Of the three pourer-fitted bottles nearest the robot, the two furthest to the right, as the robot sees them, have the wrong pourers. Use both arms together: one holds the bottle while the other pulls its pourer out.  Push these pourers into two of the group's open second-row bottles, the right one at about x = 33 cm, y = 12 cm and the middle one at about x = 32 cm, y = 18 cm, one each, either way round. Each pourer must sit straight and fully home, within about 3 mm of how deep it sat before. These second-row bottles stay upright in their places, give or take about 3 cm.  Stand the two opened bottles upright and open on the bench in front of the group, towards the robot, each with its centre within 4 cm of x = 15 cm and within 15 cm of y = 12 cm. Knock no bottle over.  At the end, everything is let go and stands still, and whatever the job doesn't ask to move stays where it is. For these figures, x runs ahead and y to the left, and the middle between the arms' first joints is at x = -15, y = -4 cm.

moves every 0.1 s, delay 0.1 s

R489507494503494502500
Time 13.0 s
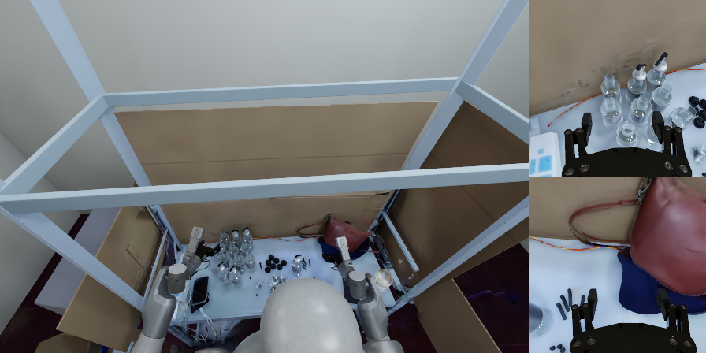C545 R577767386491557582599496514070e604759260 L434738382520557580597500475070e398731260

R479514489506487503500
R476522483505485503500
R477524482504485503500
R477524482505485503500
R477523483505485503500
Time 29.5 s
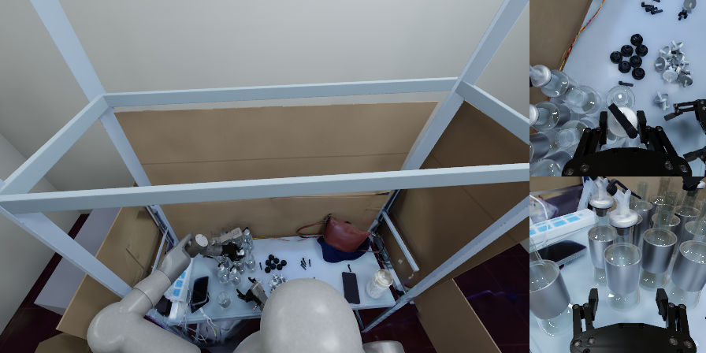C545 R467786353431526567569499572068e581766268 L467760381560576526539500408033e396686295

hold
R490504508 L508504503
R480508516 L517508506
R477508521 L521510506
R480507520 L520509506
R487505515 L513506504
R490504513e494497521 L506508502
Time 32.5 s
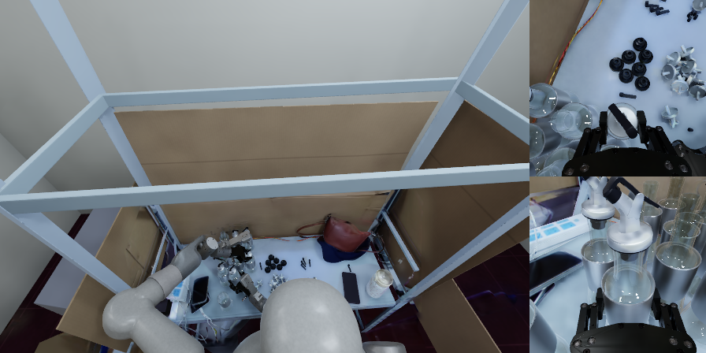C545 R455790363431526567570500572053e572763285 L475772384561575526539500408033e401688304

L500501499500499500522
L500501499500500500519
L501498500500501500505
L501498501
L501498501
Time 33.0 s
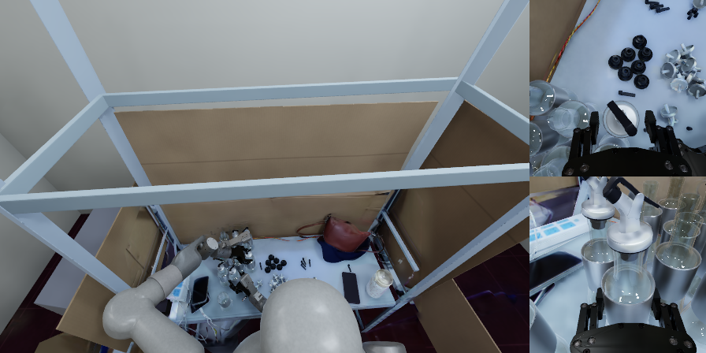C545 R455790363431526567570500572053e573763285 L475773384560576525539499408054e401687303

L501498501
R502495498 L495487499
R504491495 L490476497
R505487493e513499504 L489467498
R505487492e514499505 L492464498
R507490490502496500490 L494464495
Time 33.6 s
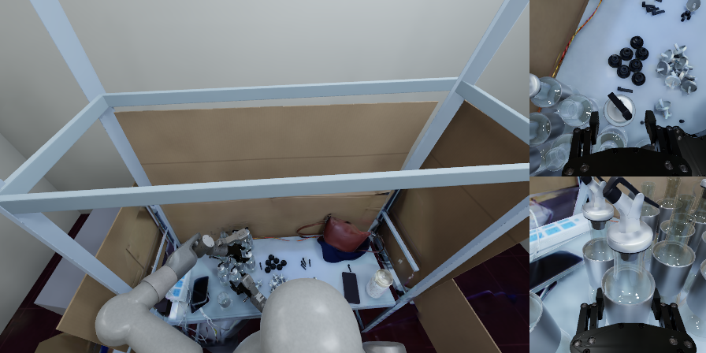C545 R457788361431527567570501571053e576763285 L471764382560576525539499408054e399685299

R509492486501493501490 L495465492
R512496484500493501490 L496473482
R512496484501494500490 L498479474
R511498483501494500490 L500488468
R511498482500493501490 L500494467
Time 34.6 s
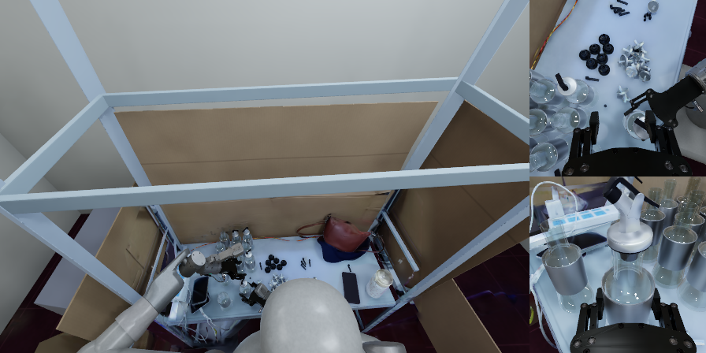C545 R470786347419526552554500584053e597760284 L470751356560576525539500408054e389690273

R511498483500493500490 L501504466
R506497490501496501490 L501503479
R504500494501498501490 L500507484
R502502493500497501490 L499511484
R503504492 L500512481
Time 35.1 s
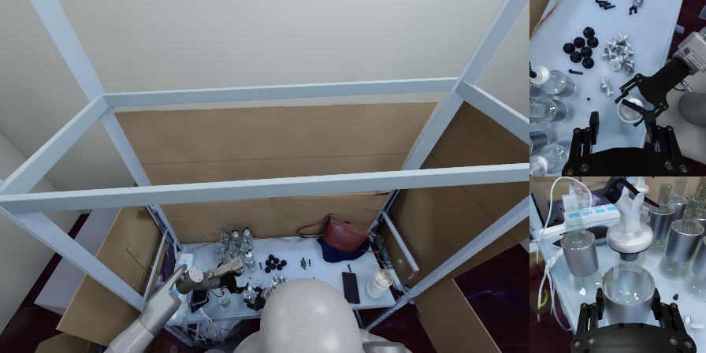C545 R474787341415527545547500588053e604758283 L470754343560576526539501408054e389698260

R502501496 L501507488
R500502498 L501507491
R498502499 L500508492
R498503499 L500509491
R498501498 L500507493
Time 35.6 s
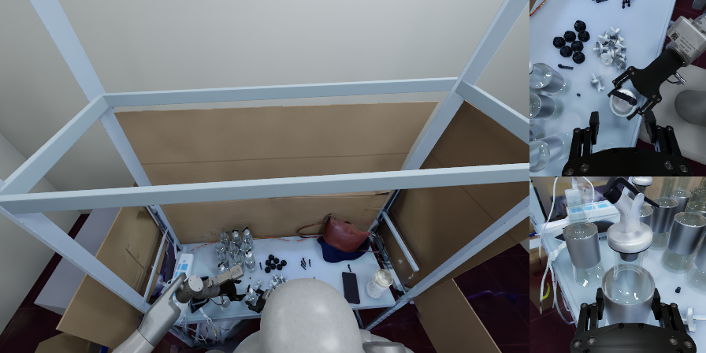C545 R476790340415527545546500589053e605757283 L470758339560576526539500408054e389701254

R497500498 L500506493
R497501498 L500506494
R497500499 L500506493
R498501499 L500506494
R498501499 L501503496
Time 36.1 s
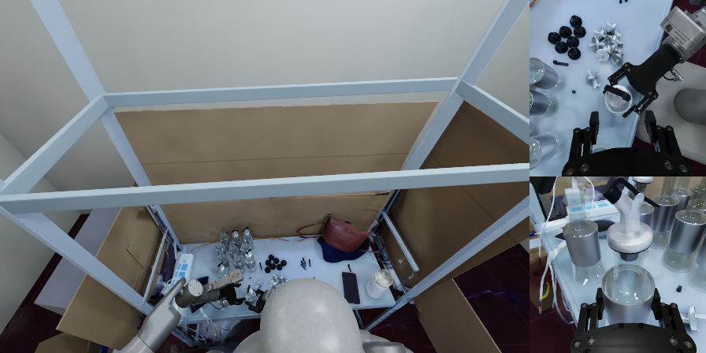C545 R475790340414526545546500589053e605757282 L470760336560576526539500408054e390702252

R498500498 L501501498
R499500498
R499500498
R498500498
R499500499
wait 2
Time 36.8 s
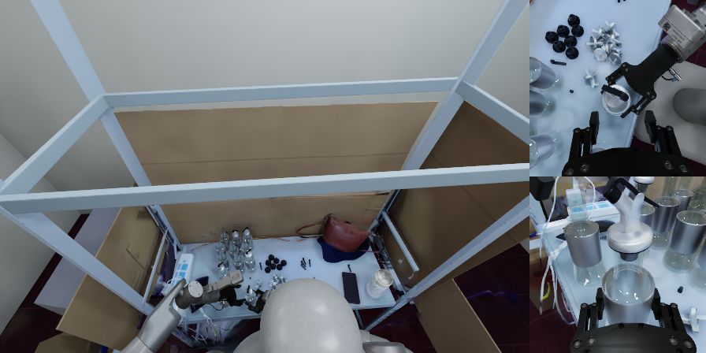C545 R475790340414526544546500589053e605758282 L470761336560576526539500408054e390702252

hold
L506509504
L512518508
L514523508
L514523508
L510518506
L507513502
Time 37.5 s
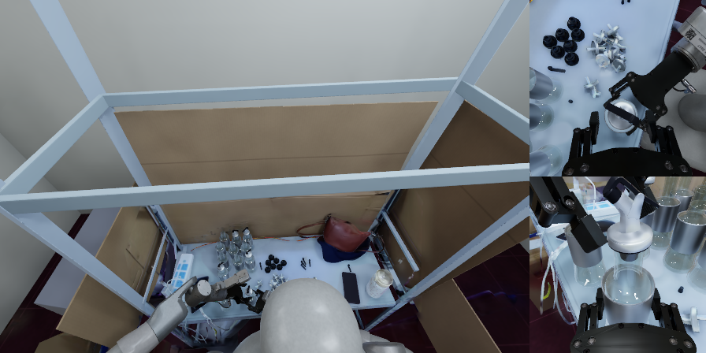C545 R475790340414526544546500589053e605758282 L477770340560575526539500408054e389696263

L503506501499500500460
L501503500500500500460
L499501501500500500460
L500501500500500500468
L500501500500500500468
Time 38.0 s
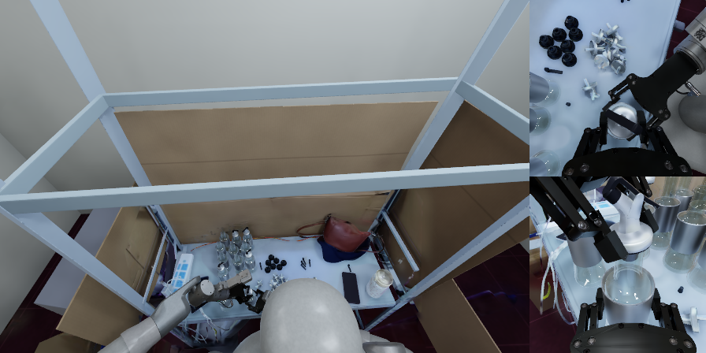C545 R475790340414526544546500589053e605758282 L478771341560575526539500408033e389695266

L500501500500500500468
L500497500
L500493499
L499488500
L500484501
L501478502
L501474503
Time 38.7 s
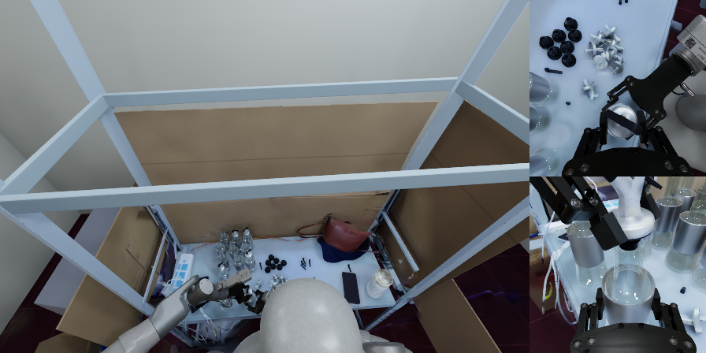C545 R475790339414526544545500589053e605758282 L477767340560576525539499408033e389696265

L500481504
L500492503
L500498501
L500498501
L500498502
L500498502
hold
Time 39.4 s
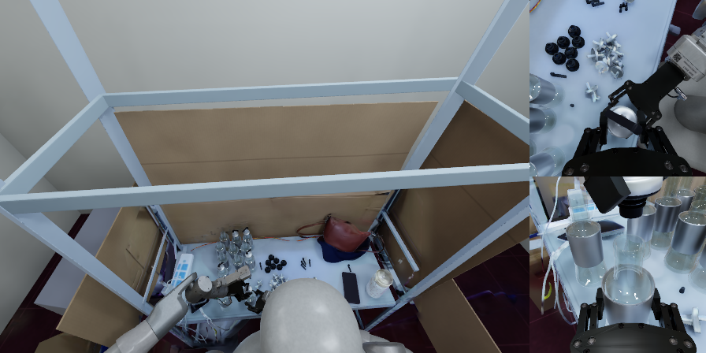C545 R475790339414526544546500589053e605758282 L478761340560575526539500408033e389696263

hold
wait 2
R500500499500500500517 L493495510
R500499499500500500517 L486490521
R500499499500500500515 L482490529
R500498498 L482493529
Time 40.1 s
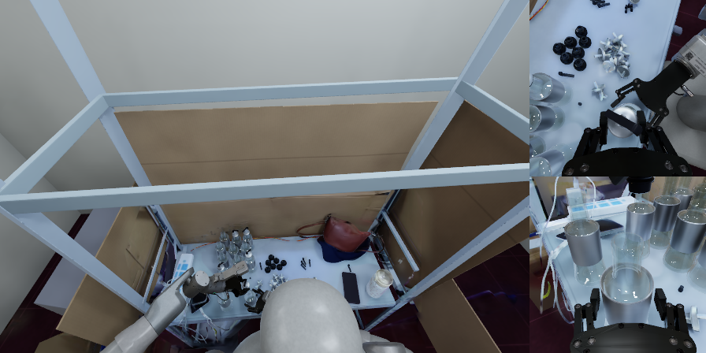C545 R475790340414526544546500589068e606757282 L473759347561575525539500408033e389695266

R506497495 L482497528
R512496492 L481498529
R515495491 L481500528
R515494491 L481501528
R515494491 L482502527
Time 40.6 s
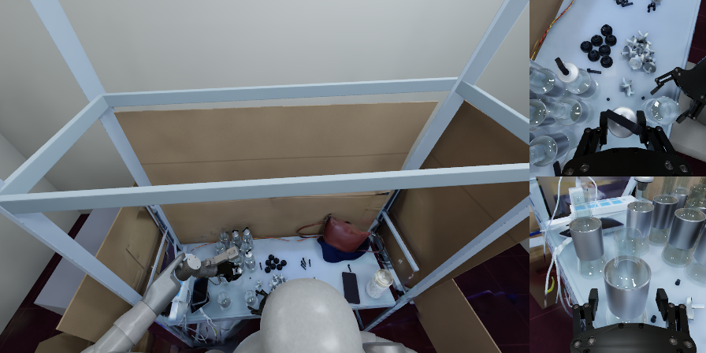C545 R480789337414526544546500589068e610756280 L464757359561575526539500408033e389691273

R515495491 L482502527
R509496495 L489502516
R508497495 L490503514
R509496495 L489504515
R510496494 L488504517
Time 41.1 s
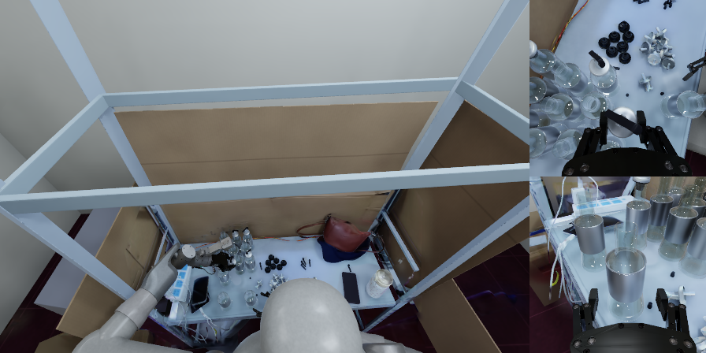C545 R486787334414526544546500589068e616752278 L457757370560575526539500408033e391687280

R505497497 L493503509
R503497497 L495504507
R504497497 L495505507
R505497497 L494505507
R504498498 L495505506
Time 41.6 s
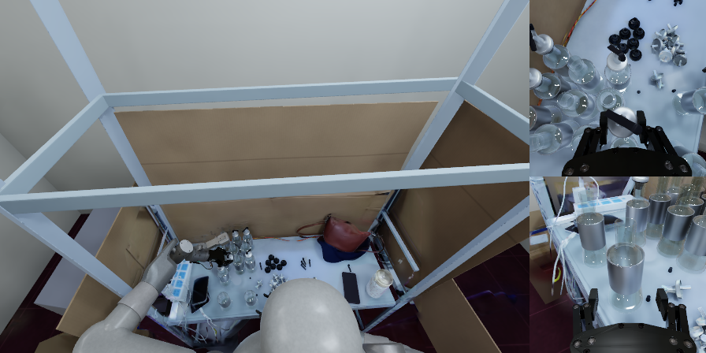C545 R489787332414526544546500589068e619751277 L454758375560575526539500408033e392686284

R503497498 L496505505
R503497497 L496505505
R503497497 L495504505
R502498498 L496504504
R501498499 L498503501
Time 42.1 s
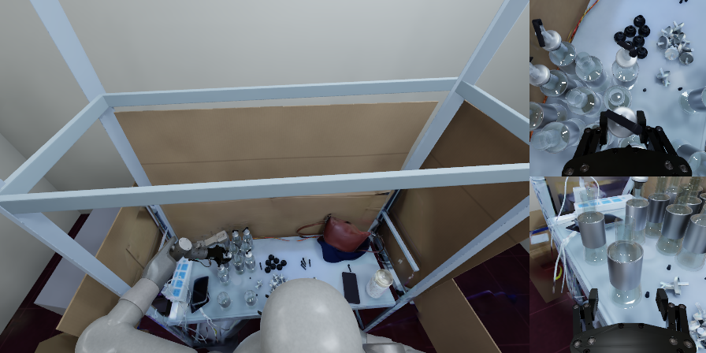C545 R491786331414527544546500589068e620749276 L451760378560575526539500408033e393686287

L499502500
hold
hold
L500502499
hold
hold
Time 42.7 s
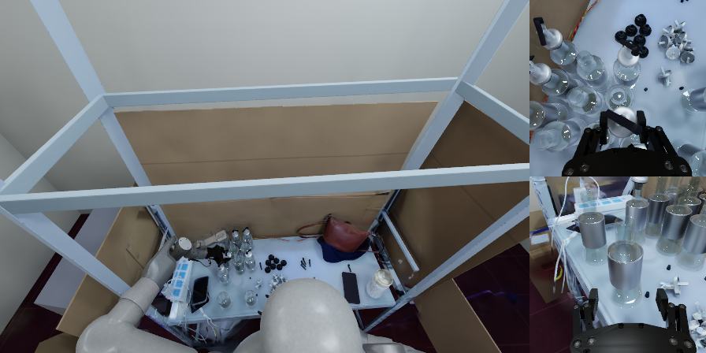C545 R491786331414526544546500589068e621749276 L451760378560575526539500408033e393685288

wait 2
L509504504
L518508509
L523510510
L521510509
L514507506
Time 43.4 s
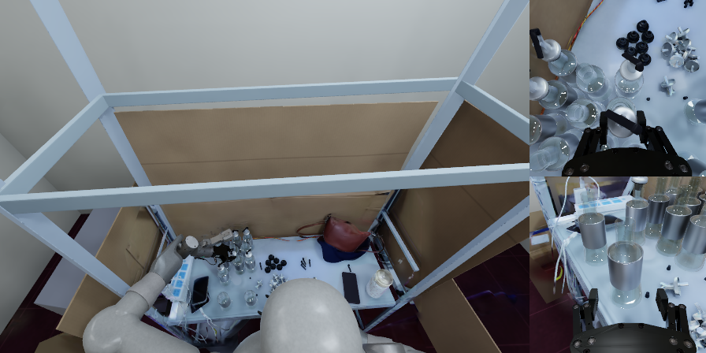C545 R491786331414526544546500589068e621749276 L458763381560575526539500408033e395685293

L506509502
L501512501
L500510500
L499509499
L499509500
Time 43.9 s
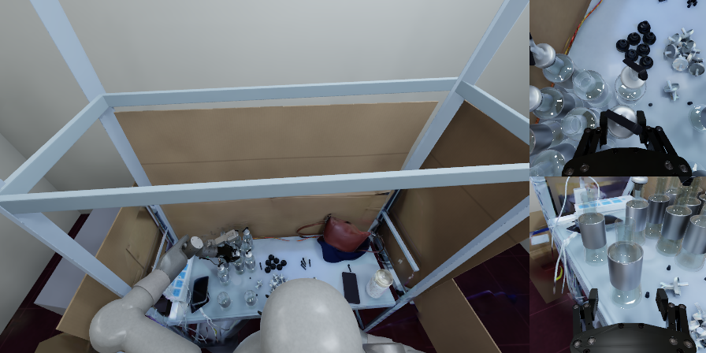C545 R491786331414526544546500589068e621749276 L460767383561575526539500408033e397686296

L499510499
L500507499
L499507499
L498507500
L497509499
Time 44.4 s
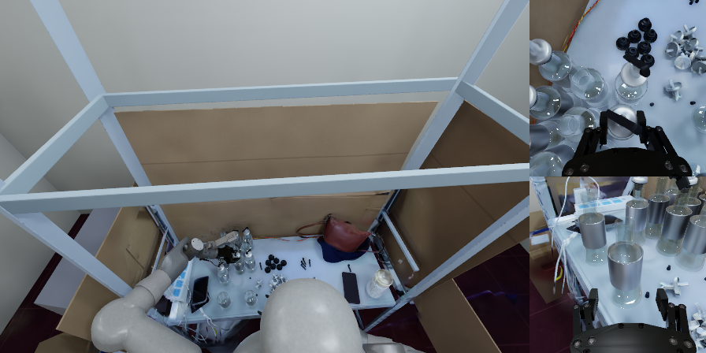C545 R491786331414526544546500589068e621749276 L460770383561575526539500408033e397687297

L497509498
L497507498
L498504499
L498504498
L498504498
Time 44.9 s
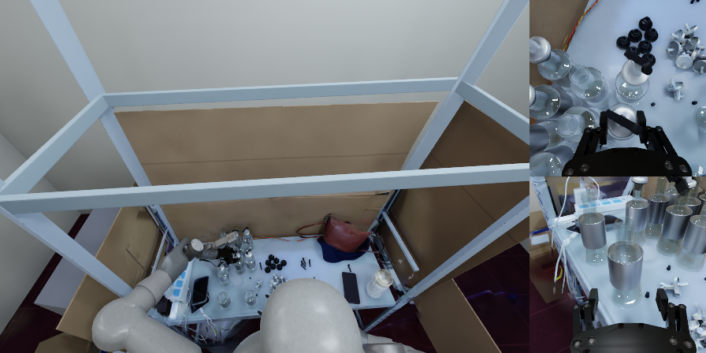C545 R491786331414526544546500589068e621749276 L460771383561575526539500408033e397687297

L498504498
L498504499
L498504499
L498504498
L499502499
L500500500
L500500500499500501522
L500501499499500501522
L500501500500500501520
L500499500500500500506
hold
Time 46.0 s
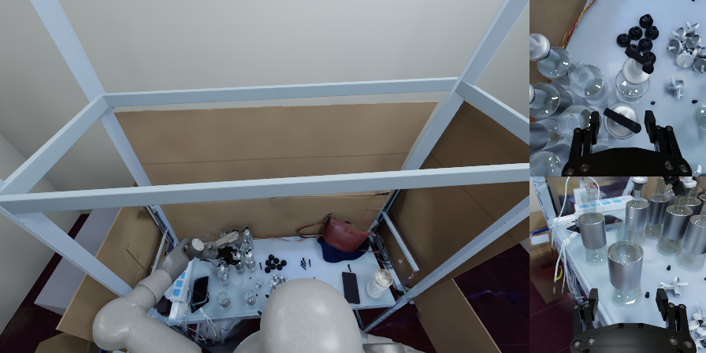C545 R491786331414526544546500589068e621749276 L460772383560576526539500408053e398687298

hold
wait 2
L496490499
L491481497
L490475498501500500505
L492473499501500500505
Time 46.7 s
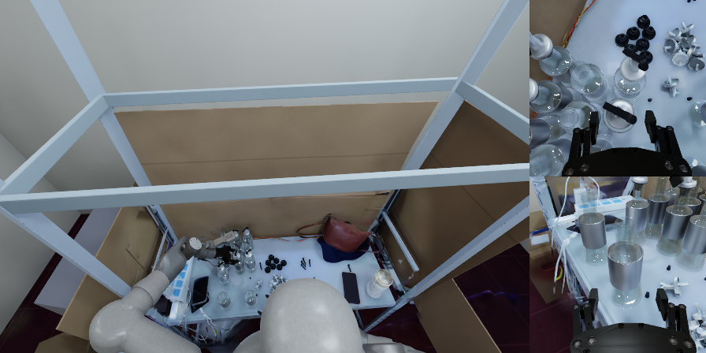C545 R491786331414526544546500589068e621749276 L457766381560576525539499408055e396686295

L494471499501500500509
L495469499501500500506
L495468500501500499509
L495469500501500499506
L497481501
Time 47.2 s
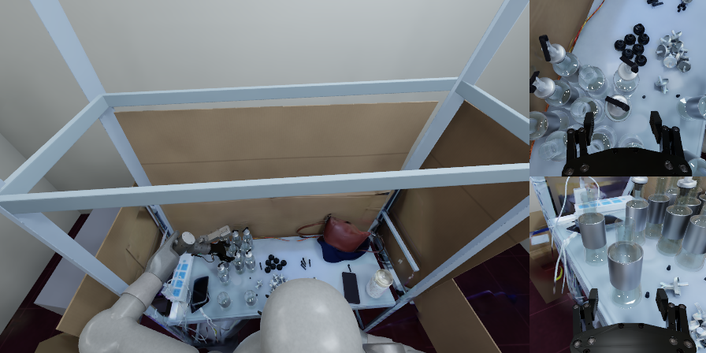C545 R491786331414526544546500589068e621749276 L454753380560576524539498408068e394683290

L500492502
hold
hold
hold
hold
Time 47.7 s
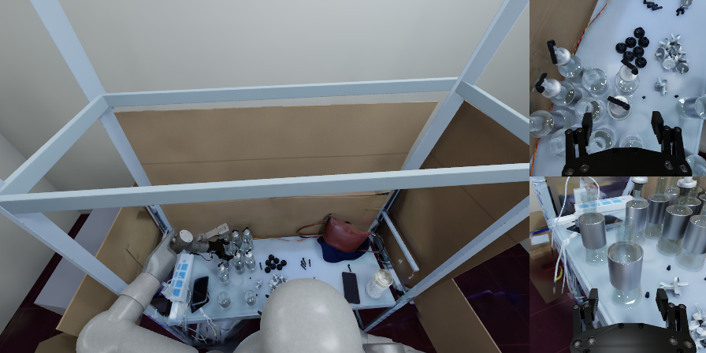C545 R491786331414526544546500589068e621749276 L454751380561576525539499408069e394683289

hold
hold
hold
hold
hold
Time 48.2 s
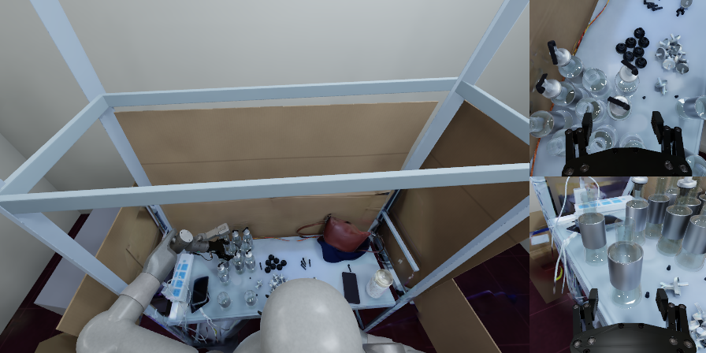C545 R491786331414526544546500589068e621749276 L454751380561575525539499408069e394683289

hold
hold
hold
hold
hold
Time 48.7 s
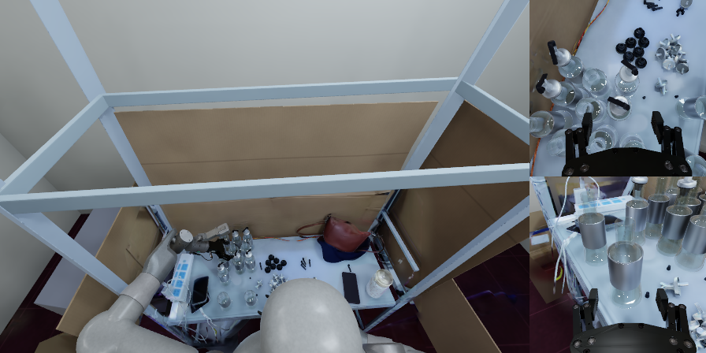C545 R491786331414526544546500589068e621749276 L454751380561575525539499408069e394683289

done
